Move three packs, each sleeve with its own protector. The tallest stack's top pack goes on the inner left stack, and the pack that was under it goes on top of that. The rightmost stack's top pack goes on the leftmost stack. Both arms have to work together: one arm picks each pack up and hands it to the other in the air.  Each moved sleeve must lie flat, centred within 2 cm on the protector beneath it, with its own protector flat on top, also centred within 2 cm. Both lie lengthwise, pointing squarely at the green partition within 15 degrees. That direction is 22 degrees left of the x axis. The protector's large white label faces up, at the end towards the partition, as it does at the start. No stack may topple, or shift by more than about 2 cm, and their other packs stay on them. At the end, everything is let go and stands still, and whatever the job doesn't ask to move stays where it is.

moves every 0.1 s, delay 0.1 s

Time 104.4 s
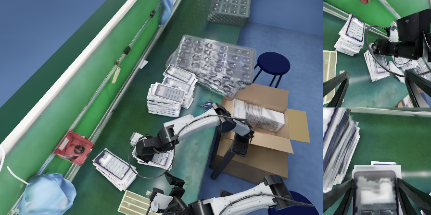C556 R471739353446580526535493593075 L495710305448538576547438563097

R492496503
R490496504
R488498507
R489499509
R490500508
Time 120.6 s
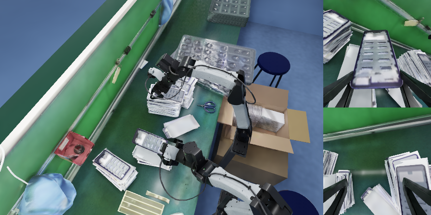C556 R490707419445583506536518591097 L497722348424537554538457582076

R532514537522496485500 L502526482477493514500
R530518534518497488500 L500527483480493512500
R527519528515497490500 L500524485483494511500
R520505522513497495500 L499516488488495509500
R510493515511498501500 L499513491492496508500
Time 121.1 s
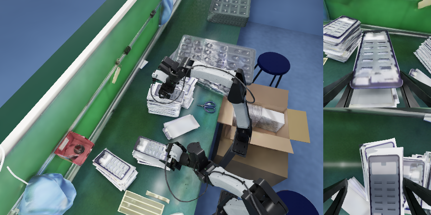C556 R500720431463590521532492594097 L499732345417539540538485591076

R505490510508499504500 L499512492495496506500
R503492506506500505500 L501514492496497504500
R502494505504500504500 L501513493497498503500
R501494504504500504500 L501511493497498503500
R501492504503501504500 L502511494497498502500
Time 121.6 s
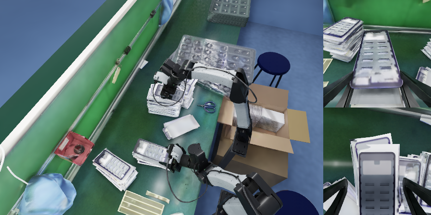C556 R502723434463589525530486594097 L498736343414537536536492593076

R502493503503501504500 L503511494497498502500
R503493503503501504500 L503512494498499502500
R503492503503501504500 L503511493
R502488502503501504500 L502509494
R501484502503501504500 L502505494
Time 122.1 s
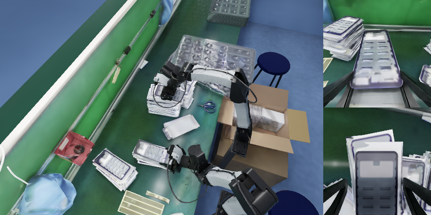C556 R502727435463589525530485594097 L498739343414536536536495593076

R502483501502501504500 L502504494
R503483500502501503500 L502505494
R503483500502501503500 L502506494
R503483500502501503500 L502506494
R503485500502501503500 L501504496
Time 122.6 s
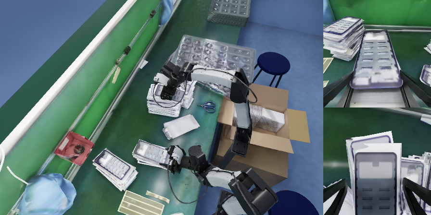C556 R502726435462589526530485594097 L498739343413535535536495593076

R502489500 L501502498
R501496500
R501503500
R500505500
R500504500
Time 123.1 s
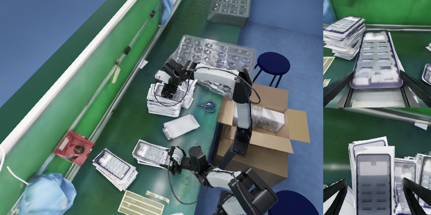C556 R502722435459587528531484594097 L499740342413535534535496594076

R500504500
R500504500
R500504500
R500504500
R500504500
R500504499
R500504499
R500504500
R500504500
R500504500
R500503500
R500503499
R500502500
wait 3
R500505501 L500500500499500499523
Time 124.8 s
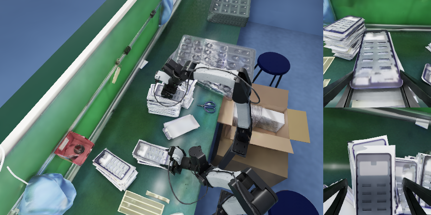C556 R502723435460587528531484594097 L499740342413535534535496593076

R500509502 L500500500499499499523
R500513503 L500500500499500500515
R498513505
R496510505 L502489498
R495508505 L505481497
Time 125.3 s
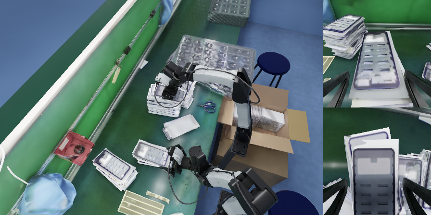C556 R504727436462588527531484594097 L499740342413536534535497594097

R495505504 L515471495500500498500
R495503504 L520469495500500497500
R496502504 L522474494498499495500
R496501503 L516489492496498494500
R496500502 L514499490494498493500
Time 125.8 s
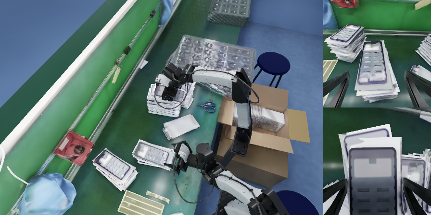C556 R503730436462588528532484594097 L505728342414534537537494593097

R496499502 L513501490495498493500
R496499501 L513496492497498494500
R497499501 L511491495499498496500
L509491495499498497500
L507493495499498497500
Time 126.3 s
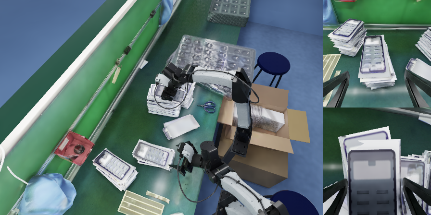C556 R503730437460587528532484593097 L511727340416542535537496593097

L507492495
L506491496
L506490496501498499500
L503491497
L500492497
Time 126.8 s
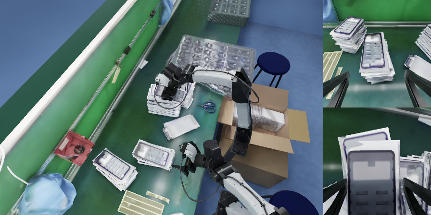C556 R502730437460587529531484594097 L514726339418545534537497593097

L499493498
L499493499
L498492499
L498492500
L499492500
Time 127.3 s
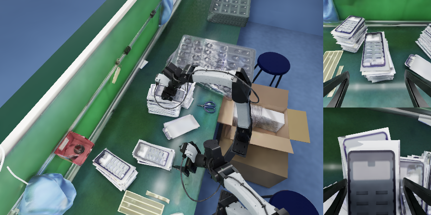C556 R502730437460587529531484594097 L514726338418546533536497593097

L499495500
L499498499
hold
hold
R500500500500501500482
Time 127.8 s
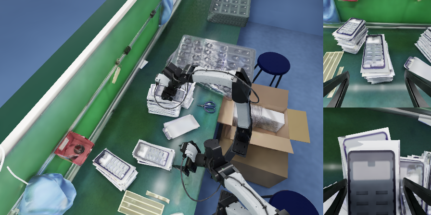C556 R502730437460587529531484594097 L514724338417545533535495594097

R500500500500501500482
R500500500500501500490
R500500500500501500495
R500500500500501500495
R500500500500500500495
R500500500500500500505
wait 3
R500494498 L501497510500503501500
R500488497 L502495520500505501500
R499477492499501500500 L502490533500508503500
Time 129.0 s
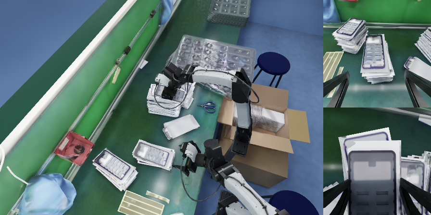C556 R503730437460587528531484594084 L514724339417545534535496593097

R498467488 L502487543500510504500
R495464487500502502500 L502486541501510505500
R491472474499504502500 L502485543502511505500
R489482465497507501500 L503484545502512506500
R487485460496508501500 L503484548502512505500
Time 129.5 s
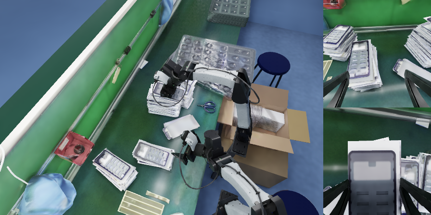C556 R501722432460587528534486593084 L514721352419542542545498589097

R484488459496510501500 L504485547502512505500
R485491461496512502500 L504485544502512505500
R486493463497513502500 L504487540501511505500
R486494463497513502500 L503491529501508504500
R486492466497513503500 L503495518501506502500
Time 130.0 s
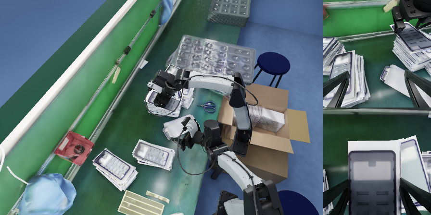C556 R494721415462589525542492590084 L515716368423537551556501583097

R487491470497512503500 L502498510501504501500
R491491477498511502500 L502500507500503501500
R493491482499509502500 L502500506
R495492486500508502500 L501500506
R496492487501507501500 L501500506
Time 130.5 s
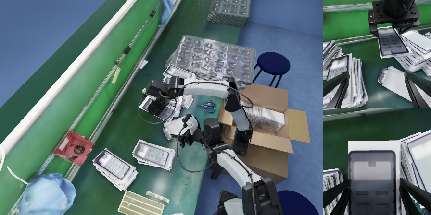C556 R488721403463590525552498585084 L515715370424536554558502582097

R496492488501505502500 L501500504
R496491490501504502500 L501499503
R497491492501504502500
R496491493502504501500
R496491492502503501500
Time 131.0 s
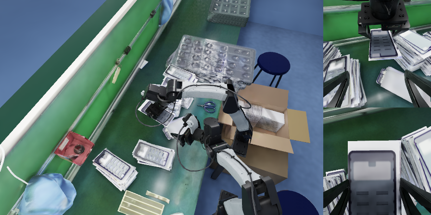C556 R486721399464590525557500582084 L516715371424536555559502581097

R497492492502502501500
R499492494
R500492498
R499491500503501502500
R500491500503501502500
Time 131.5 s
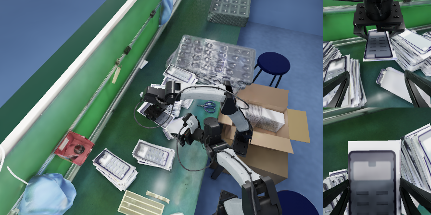C556 R486721397465590525558500581084 L516715371424536555559501581097

R499491500503501502500
R499491500
R499492499
R500492500
R500494500
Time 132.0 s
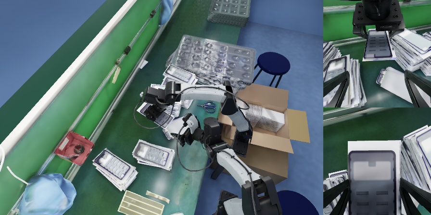C556 R485720396464589527559499581084 L516715371424536555559501581097

R500494501
R500495500
R500496500
R501498500
hold
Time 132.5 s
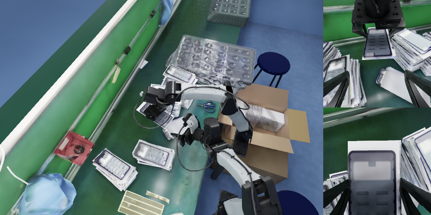C556 R485719397464589528559499581084 L516715371424536555559501581097

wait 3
L491500508501500499500
L482499517502500498500
L476499522503501498500
L475498520503501499500
L480497515503501500500
L484497514502502500500
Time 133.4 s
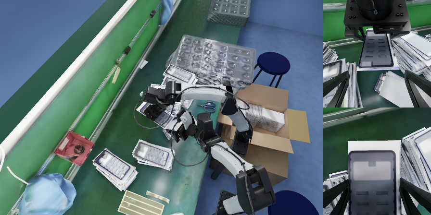C556 R485719397464589528559499581084 L509716378425537554559500581097

L487498512
L488499510
L491502507
L493504505
L493503504
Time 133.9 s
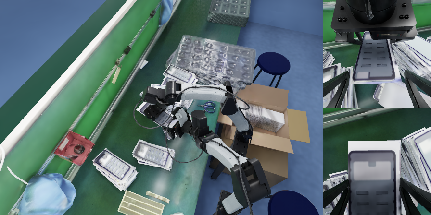C556 R485719397464589528559499581084 L505717382426538555560499580097

L494504503
L495505502
L496504501
L496503500
L497504499
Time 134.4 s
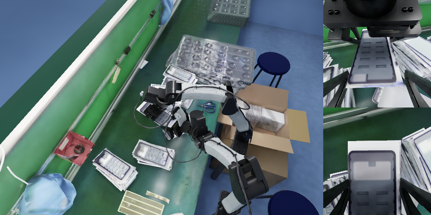C556 R485719397463589528559499581084 L504718383426537556560499580097

L497504498
L498504498
L498505498
L498505497
L499506497
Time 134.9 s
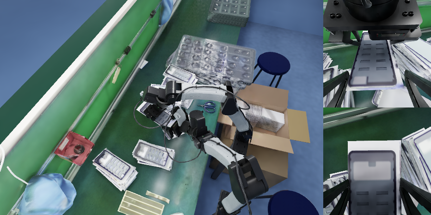C556 R485719397463589528559499581084 L503718383426536557560498580097

L500505498
L501503499
hold
hold
hold
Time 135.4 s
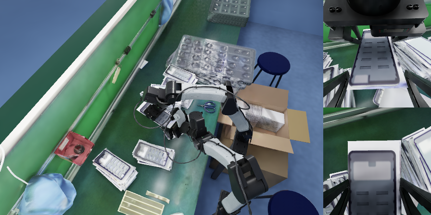C556 R485719397463589528559499581084 L503719383426536556560499580097

hold
hold
L501500500500500500481
L500500500500500500481
L500500500501500500488
L500499500500499501494
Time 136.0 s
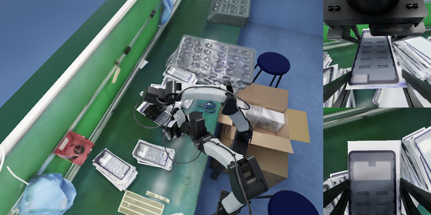C556 R485719396463589528559499581084 L503719383426536557560499580084

L500499500500499501495
L500499500500499500495
L498499499500499500505
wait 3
R500500500500499499515
R500500500500499499515
R500500500500499499510
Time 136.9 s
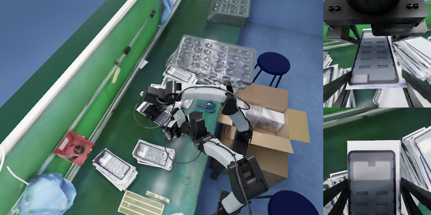C556 R486719396464589528559499581092 L503719382426536556560499580084

hold
R498499500
R498499500
R497490502
R496481503
